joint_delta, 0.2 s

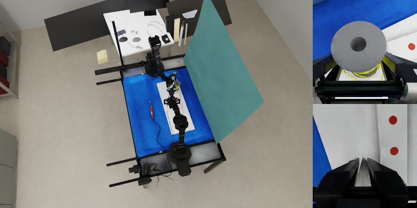R joints -5 18 11 -7 43 12, 58 1 71, 11 31 -94, 98 -22 5, 14. L joints 3 -6 54 76 41 -121, 152 173 84, 66 -34 -67, -45 -89 1, 55. Camera -306 -850 1864, 11 44 -89, 97 -24 0

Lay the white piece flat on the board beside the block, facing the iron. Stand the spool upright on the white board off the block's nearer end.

R492521505498463499486 L500500500500500500459
